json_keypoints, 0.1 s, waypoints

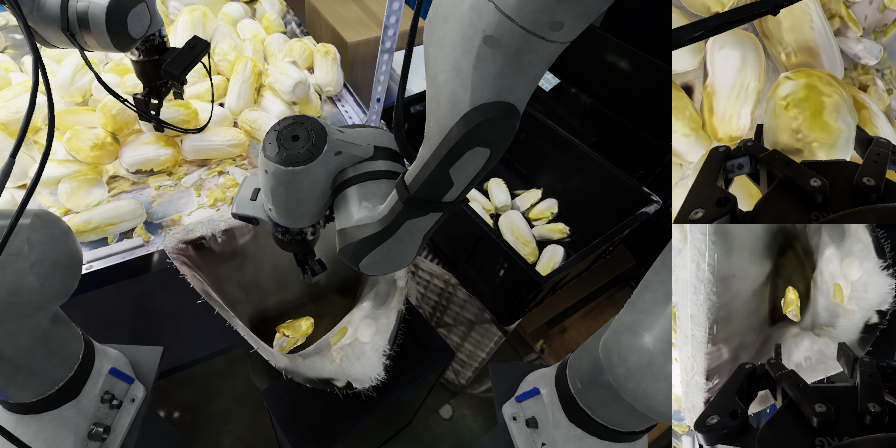R 228 60 64, 20 6 -98, -79 -58 -19, 62. L 578 372 77, 0 0 -100, -96 27 0, 88. Camera -194 -10 710, 62 0 -79, 4 -100 2
{"right": {"points": [204.1, 52.7, 181.8, 260.1, 83.2, 72.2, 195.1, 35.9, 56.4]}, "left": {"points": [578.0, 373.0, 197.5, 526.0, 386.9, 77.5, 629.7, 357.9, 77.5]}}

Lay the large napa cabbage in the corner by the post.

{"right": {"points": [204.8, 52.9, 181.2, 260.6, 83.7, 71.6, 195.9, 36.3, 55.9]}, "left": {"points": [577.4, 373.1, 190.8, 545.3, 381.7, 70.6, 610.4, 363.5, 70.9]}}
